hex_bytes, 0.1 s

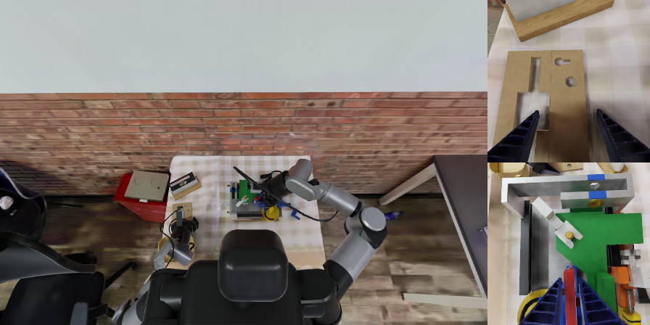R 65 1053 350, -53 85 0, 0 0 100, 21. L -292 1278 314, -7 71 70, 100 0 10, 67. Camera 1296, 0 89 45, 100 0 0

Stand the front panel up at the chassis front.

800800800800800800CBB8027FE81C8008008005A6
